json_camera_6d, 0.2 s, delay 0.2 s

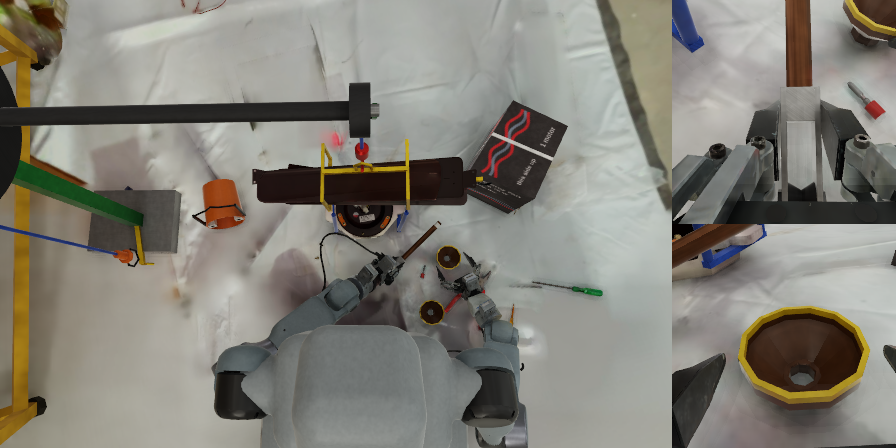R 380 117 1533, -38 -74 55, 89 -45 2, 101. L 214 122 1521, 66 -29 69, 64 70 -31, 23. Camera 1591, -6 -19 -98
{"right": {"position": [0.380, 0.117, 1.533], "rotation": [-0.233, -0.500, -0.834, 0.895, -0.446, 0.017], "gripper": 0.101}, "left": {"position": [0.214, 0.122, 1.521], "rotation": [0.395, -0.647, -0.652, 0.637, 0.705, -0.313], "gripper": 0.023}}

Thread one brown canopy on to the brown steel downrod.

{"right": {"position": [0.377, 0.115, 1.536], "rotation": [-0.224, -0.501, -0.836, 0.897, -0.441, 0.024], "gripper": 0.049}, "left": {"position": [0.213, 0.122, 1.521], "rotation": [0.395, -0.646, -0.653, 0.636, 0.705, -0.313], "gripper": 0.000}}
